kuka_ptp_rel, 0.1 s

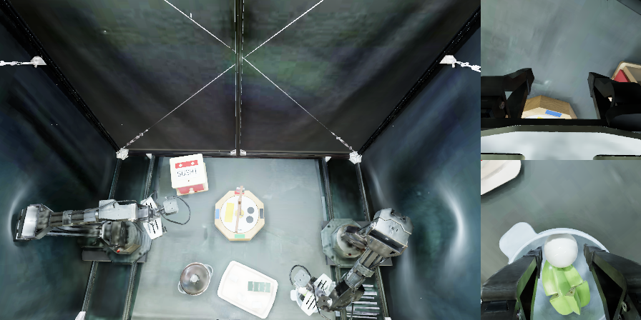R joints 58 -1 45 -26 52 117, -185 -273 45, 23 26 -94, 77 -64 1, 46. L joints 9 -42 49 4 71 -16, 43 296 178, 9 -20 -98, 91 41 0, 64. Camera -206 -10 1247, 44 0 -90, 2 -100 1

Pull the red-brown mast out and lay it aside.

R: PTP_REL {A1 -0.19, A2 -0.56, A3 -0.17, A4 0.26, A5 0.42, A6 -0.48}
R: GRIP(44.4)
